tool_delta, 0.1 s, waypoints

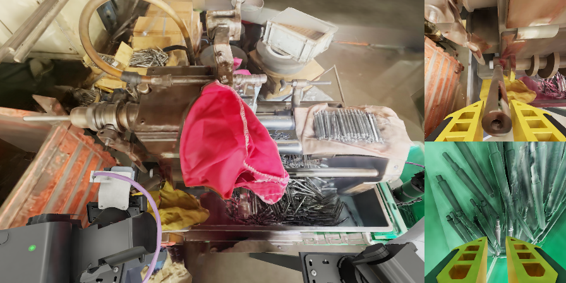R 740 847 167, 17 98 -10, 97 -15 17, 17. L -189 457 103, -2 74 67, 100 5 -3, 26. Camera 539, -1 88 48, 100 1 0

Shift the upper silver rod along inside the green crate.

R507503521499503500499 L500500500500500499474
